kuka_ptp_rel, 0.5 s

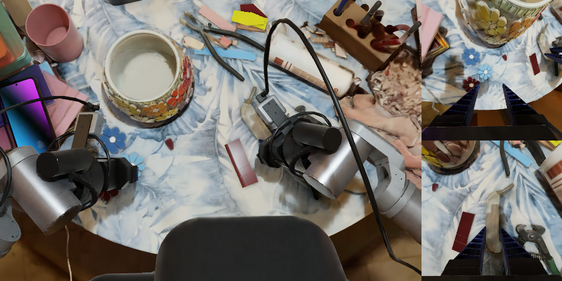R joints -19 -45 39 -116 -39 65 -75, 324 -120 19, 32 36 -88, 60 -79 -11, 31. L joints -5 49 -17 -138 48 87 44, 256 172 97, 24 -28 -93, -7 -96 27, 56. Camera 145 3 1107, 16 0 -99, -2 -100 0

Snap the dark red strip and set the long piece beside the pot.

R: PTP_REL {A1 0.14, A2 0.08, A3 -0.10, A4 -0.22, A5 0.30, A6 0.10, A7 0.16}
R: GRIP(45.0)
L: GRIP(56.1)
